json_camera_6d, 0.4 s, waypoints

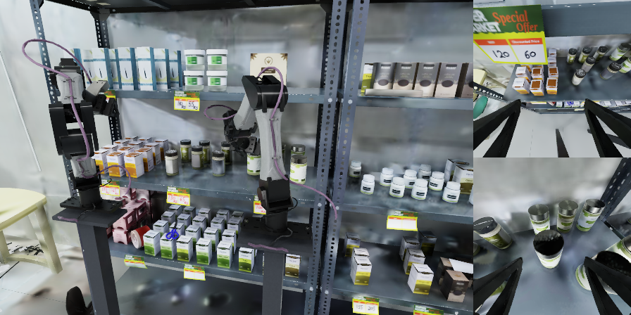R 63 -41 1232, 42 20 89, 88 14 -45, 90. L -489 -168 1064, 19 26 95, 97 9 -22, 90. Camera 477, 0 -95 -31
{"right": {"position": [0.063, -0.041, 1.232], "rotation": [0.214, -0.970, 0.113, 0.883, 0.143, -0.448], "gripper": 0.090}, "left": {"position": [-0.489, -0.168, 1.064], "rotation": [0.146, -0.962, 0.233, 0.972, 0.095, -0.217], "gripper": 0.090}}

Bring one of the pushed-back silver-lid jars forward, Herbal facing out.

{"right": {"position": [0.067, -0.058, 1.259], "rotation": [0.205, -0.977, 0.052, 0.862, 0.155, -0.483], "gripper": 0.090}, "left": {"position": [-0.489, -0.168, 1.064], "rotation": [0.146, -0.962, 0.233, 0.972, 0.095, -0.217], "gripper": 0.090}}
